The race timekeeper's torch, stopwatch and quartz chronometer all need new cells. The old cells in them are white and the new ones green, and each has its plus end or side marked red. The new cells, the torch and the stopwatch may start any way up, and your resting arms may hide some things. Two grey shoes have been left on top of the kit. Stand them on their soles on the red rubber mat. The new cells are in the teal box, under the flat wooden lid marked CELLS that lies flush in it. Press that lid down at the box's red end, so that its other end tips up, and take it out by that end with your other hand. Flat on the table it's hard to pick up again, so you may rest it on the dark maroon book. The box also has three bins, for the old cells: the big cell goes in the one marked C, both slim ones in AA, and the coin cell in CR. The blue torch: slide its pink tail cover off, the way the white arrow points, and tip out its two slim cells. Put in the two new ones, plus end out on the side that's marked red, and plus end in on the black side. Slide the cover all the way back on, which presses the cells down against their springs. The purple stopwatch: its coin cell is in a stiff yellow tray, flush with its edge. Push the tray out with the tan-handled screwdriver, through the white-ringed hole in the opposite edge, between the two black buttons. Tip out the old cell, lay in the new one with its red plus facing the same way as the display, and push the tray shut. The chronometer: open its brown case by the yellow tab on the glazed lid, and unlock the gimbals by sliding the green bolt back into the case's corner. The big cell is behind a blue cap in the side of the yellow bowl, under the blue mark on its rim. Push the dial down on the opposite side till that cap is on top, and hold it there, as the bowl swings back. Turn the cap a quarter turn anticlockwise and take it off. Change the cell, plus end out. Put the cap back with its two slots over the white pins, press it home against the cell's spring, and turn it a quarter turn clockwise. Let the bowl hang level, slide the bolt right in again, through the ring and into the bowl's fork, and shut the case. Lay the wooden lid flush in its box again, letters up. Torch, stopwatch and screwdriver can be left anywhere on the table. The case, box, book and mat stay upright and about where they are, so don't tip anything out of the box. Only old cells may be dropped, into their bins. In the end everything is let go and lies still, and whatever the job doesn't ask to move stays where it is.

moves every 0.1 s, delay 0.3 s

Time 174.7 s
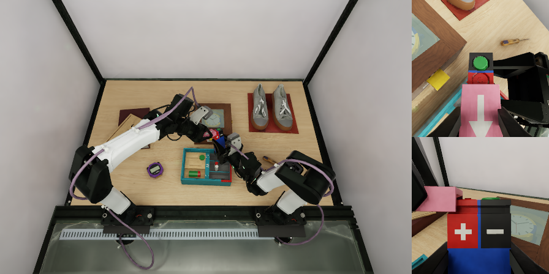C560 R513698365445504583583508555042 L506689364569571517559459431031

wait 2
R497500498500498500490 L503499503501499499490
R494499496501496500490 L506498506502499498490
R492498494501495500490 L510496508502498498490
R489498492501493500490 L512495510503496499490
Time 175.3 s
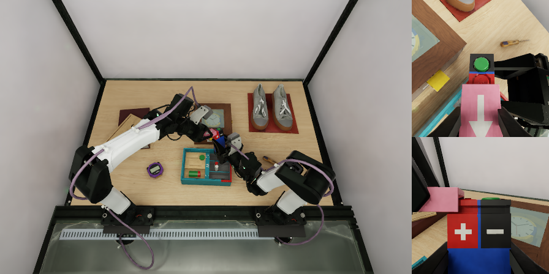C560 R513698365445504583583508555042 L506689364569570518559459431031

R488498492501493500490 L513494512504498498490
R486498490501491499490 L513494514505501496490
R485498490501491499490 L513494515506504495490
R484498489502490499490 L514494515506507494490
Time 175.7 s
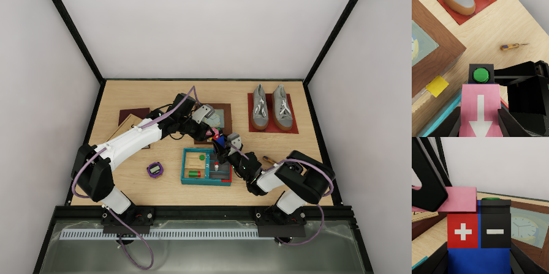C560 R512697365443503582582508556042 L509689365569570519560459432031

R484498489502490499490 L515493514506504495490
R484498489502490499490 L513492512506501497490
R483496488502489499490 L513490511506500497490
R482495487502489499490 L513488512506497497490
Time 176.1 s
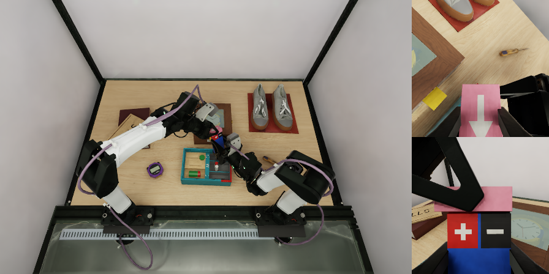C560 R511698364442503582582508557042 L512689368571568518558458430031

R482495487502489499490 L514489514505495498490
R481495486502488499490 L513489514506495498490
R480495485503487499490 L512489513506498496490
R479495484503487499490 L510489512507502495490
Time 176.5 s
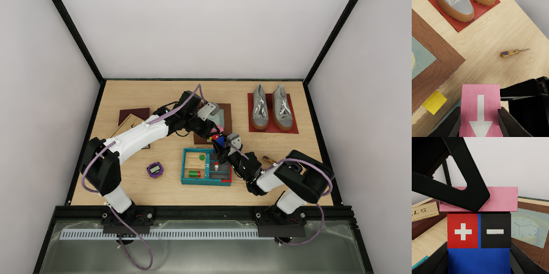C560 R512698365444503583583508556042 L513690369570569519560459431031

R477495483503486499490 L511488512507502494490
R476494483503485498490 L511488513508501494490
R476494482503485498490 L511488512508501494490
R476494482503485498490 L511488512507501494490
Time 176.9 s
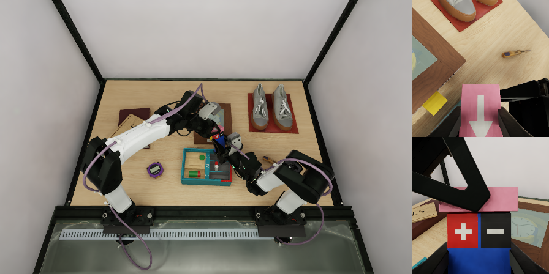C560 R513698365445503583583509555042 L514690369569570519560459431031

R476494482503485498490 L510488513507501494490
R476494482503485498490 L511488513507501494490
R476494482503485498490 L511488512507501494490
R476494482503485498490 L511488512507501494490
R476494482503485498490 L511488512508501494490
R476494482503485498490 L511488512508501494490
R476494482503485498490 L508491509505501495520
R476494482503485498490 L504495506503501497520
R476494482503485499490 L501498502501501499519
R485495489503490499490 L496504494497502502500
R495495498502497500490 L495506492497502502500
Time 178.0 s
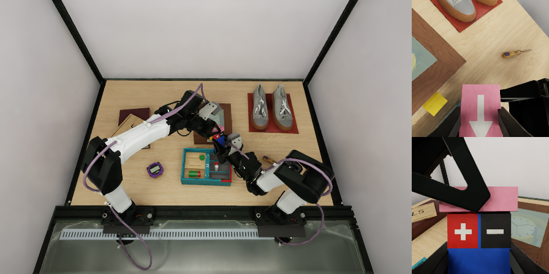C560 R509698362438503578578508562042 L515689370570568520560460430049

R501496502 L495506493497502502500
R503497504 L485495490497502502500
R504498504 L474485487497502502500
R503499503 L468479486497502502500
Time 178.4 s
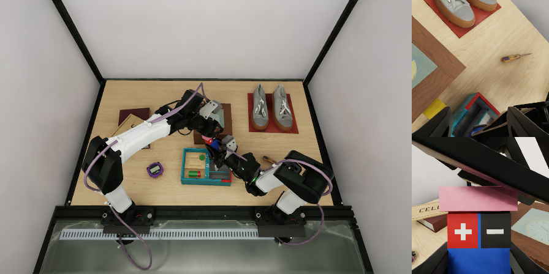C560 R505697360432502573573506568042 L515689371570568520560460430049

R516502508497509499490 L472477488
R529505514494516498490 L482481489
R536508507488516492490 L490491488499503500500
R540514497482513487490 L492498489498503501500
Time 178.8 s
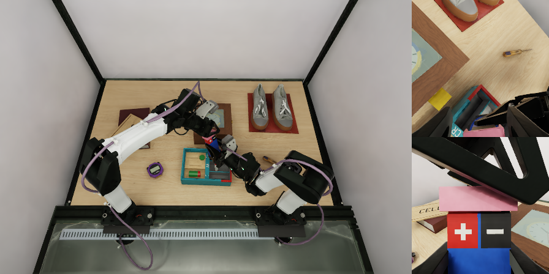C560 R506697360432502573573506568042 L509686370569570520561459432049

R539523486476508481490 L492500490498503501500
R538529481473506479490 L491501491498502502500
R535539480470504476490 L492504492497502503500
R532547479467503473490 L493505494497501502500
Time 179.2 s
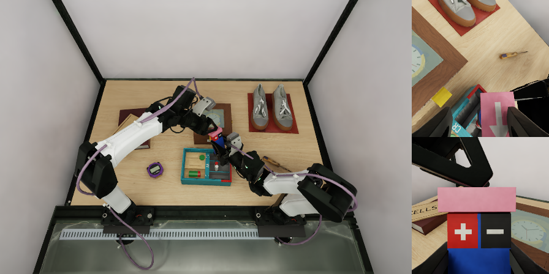C560 R514691359439509579580506560042 L509682369571568520559459431049

R532553475466502472490 L496502496
R533556471465500471490 L499499499
R534554467465499472490 L500498500
R535549466466500473490
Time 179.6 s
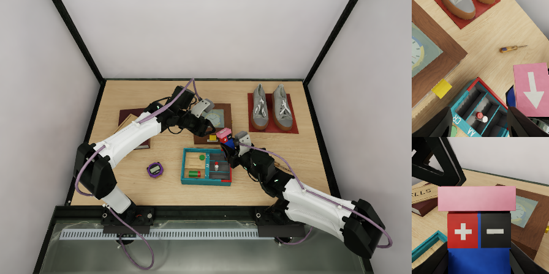C560 R522691354445531577582505557042 L507684367568571517560459431049

R535544465468499475490
R535541463468499475490
R536541463469499475490 L501502501
R536541462469499475490
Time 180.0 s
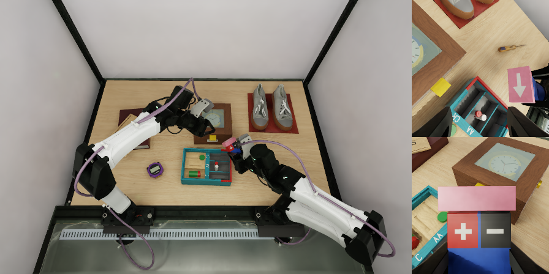C560 R529699347453560565582502557042 L507683367569570517559458431049

R537543461469498475490 L501499502
R538544460468499474490 L502498502
R534549464472498477490 L502498502
R529554467476498481490 L501498501
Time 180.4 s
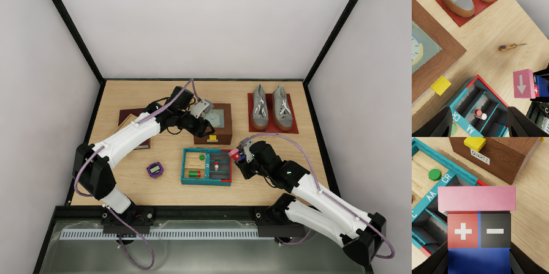C560 R537705340465580549582500558042 L506684367569571517559458431049

R524550472481499485490
R521554476484500488490
R517551480487500490490
R513547484490500492490
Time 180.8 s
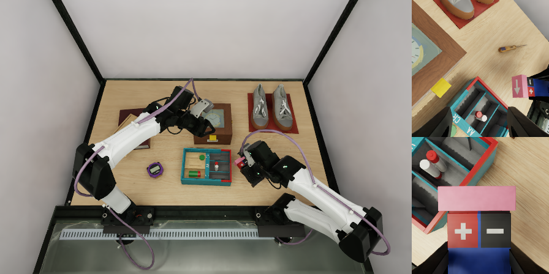C560 R542714335476591535581498559042 L507683367569570517559458431049

R512541487491500493490
R511534488492501494490
R511532488492501494490
R512530487492501494490
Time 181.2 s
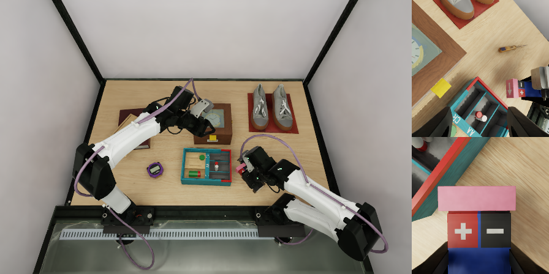C560 R544723333480593531580498559042 L507683367569570517559458431049

R513531485491501494490
R514531484491501493490
R514531484491501493490
R514531484491501493490
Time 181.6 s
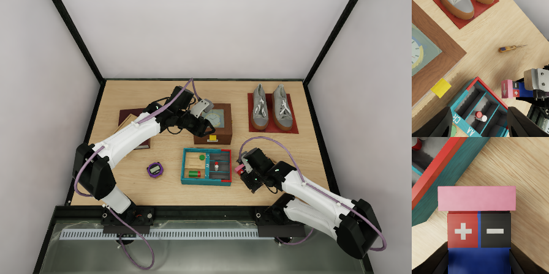C560 R543726334479592532580498560042 L507683367569570517559458431049

R514528484490501493490
R514525483491501493490
R514522483491501493490
R515522482491501493490
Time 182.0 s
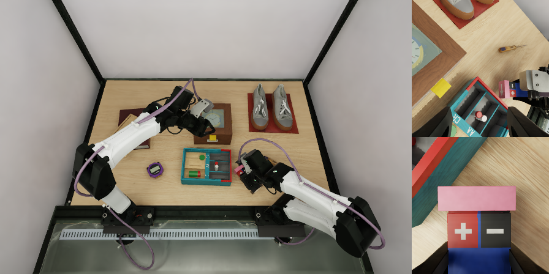C560 R543729334479592532580498560042 L507683367569570517559458431049

R516522482490501493490
R516522481490501492490
R515519482490501493490
R512513487493501495490
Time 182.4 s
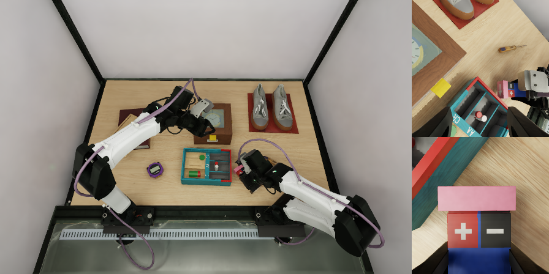C560 R543730334479592532580498560042 L507683367569570517559458431049

R508507491495501497490
R505503495497501498490
R502501497
hold
